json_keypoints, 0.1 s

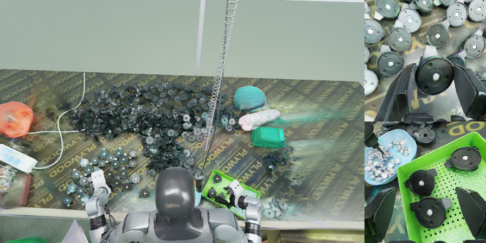R 168 -194 62, 48 68 -55, 63 -71 -33, 69. L 222 344 74, 63 17 -76, 29 -96 3, 42. Camera -143 1 1114, 57 -2 -82, -2 -100 1
{"right": {"points": [109.8, -276.0, 128.2, 140.1, -162.8, 76.8, 195.8, -225.9, 47.8]}, "left": {"points": [146.5, 323.5, 165.2, 231.0, 314.3, 75.1, 212.9, 373.4, 73.3]}}

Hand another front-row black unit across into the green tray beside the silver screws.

{"right": {"points": [123.4, -274.5, 158.9, 153.1, -162.8, 104.3, 214.9, -223.2, 85.9]}, "left": {"points": [196.3, 284.6, 177.6, 277.2, 276.8, 88.8, 274.0, 296.4, 86.4]}}
